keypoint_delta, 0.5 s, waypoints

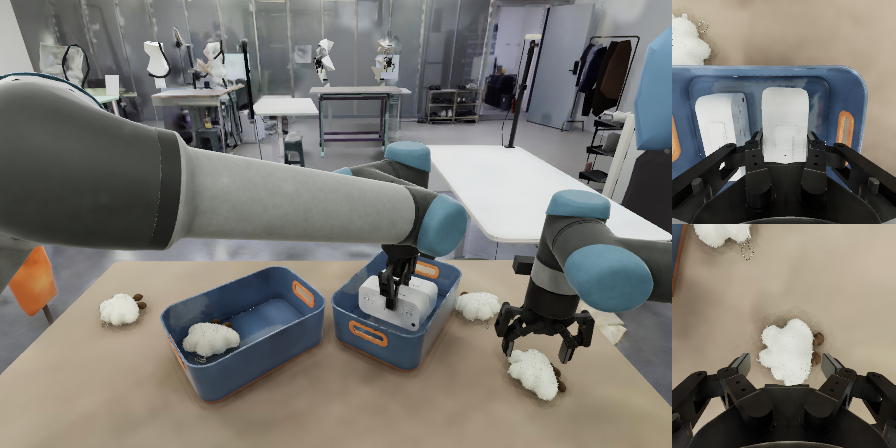R 353 499 499, 0 100 -1, 98 0 -18, 85. L 121 452 610, 0 100 0, -55 0 -83, 43. Camera 554, 0 43 90, 100 0 0

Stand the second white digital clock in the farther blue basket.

R500525499529500494470501505 L498525500488500483509501514
